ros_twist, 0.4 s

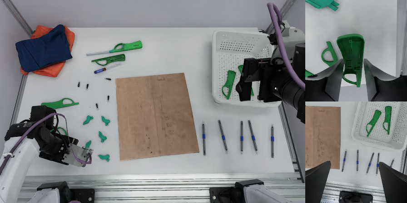R 276 -272 360, 71 7 -70, 10 -99 0, 90. L 170 345 61, -2 -11 -99, -95 31 -2, 32. Camera 10 10 870, 39 -2 -92, -1 -100 1

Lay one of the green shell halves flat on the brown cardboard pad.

right_twist: {linear: {x: 0.000, y: 0.000, z: 0.000}, angular: {x: 0.00, y: 0.00, z: 0.00}}
right_gripper: {position: 0.090}
left_twist: {linear: {x: 0.044, y: -0.200, z: 0.062}, angular: {x: 0.04, y: -0.01, z: -0.38}}
left_gripper: {position: 0.021}
